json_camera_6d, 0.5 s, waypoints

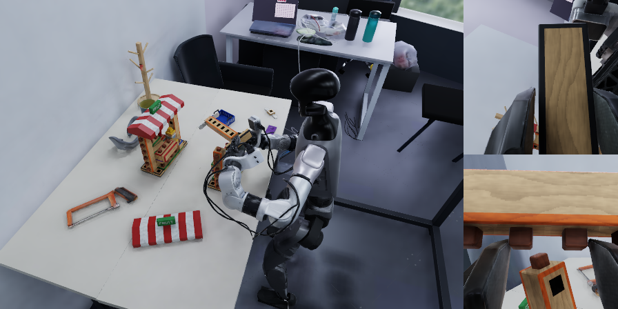R -2 -56 1127, -83 -5 -55, -49 -37 79, 45. L 29 -41 1035, 19 -70 68, 40 69 60, 31. Camera 972, 0 -72 -70
{"right": {"position": [-0.002, -0.056, 1.127], "rotation": [0.243, -0.927, -0.286, -0.494, -0.372, 0.786], "gripper": 0.045}, "left": {"position": [0.029, -0.041, 1.035], "rotation": [0.896, -0.158, -0.415, 0.400, 0.693, 0.600], "gripper": 0.031}}

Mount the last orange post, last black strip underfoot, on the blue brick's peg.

{"right": {"position": [-0.002, -0.056, 1.127], "rotation": [0.235, -0.933, -0.273, -0.500, -0.357, 0.789], "gripper": 0.033}, "left": {"position": [0.025, -0.043, 1.040], "rotation": [0.896, -0.159, -0.416, 0.401, 0.692, 0.600], "gripper": 0.019}}
